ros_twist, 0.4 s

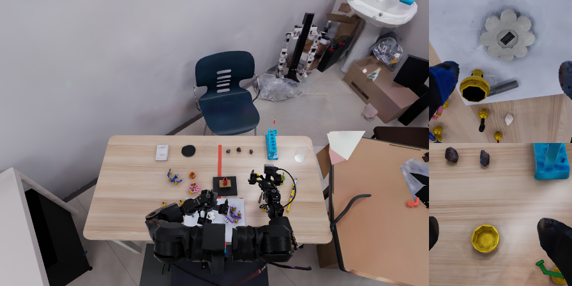R 409 -204 101, 86 7 -51, 2 -99 -10, 79. L 206 63 70, 1 0 -100, -98 20 -1, 86. Camera -139 9 1249, 53 2 -85, 1 -100 -2

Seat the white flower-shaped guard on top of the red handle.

right_twist: {linear: {x: 0.000, y: 0.000, z: 0.000}, angular: {x: 0.00, y: 0.00, z: 0.00}}
right_gripper: {position: 0.080}
left_twist: {linear: {x: 0.002, y: 0.002, z: -0.021}, angular: {x: 0.00, y: 0.00, z: 0.01}}
left_gripper: {position: 0.087}
